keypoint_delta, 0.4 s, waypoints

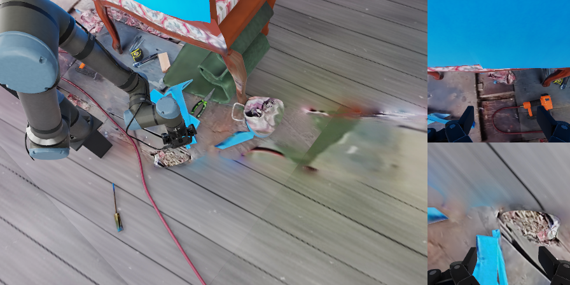R -173 1030 451, 1 100 0, -94 1 -33, 87. L -966 539 1164, 27 89 38, 82 0 -58, 88. Camera 1188, -2 92 39, 100 3 0

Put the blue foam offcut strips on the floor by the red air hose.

R528549554499501500499501500
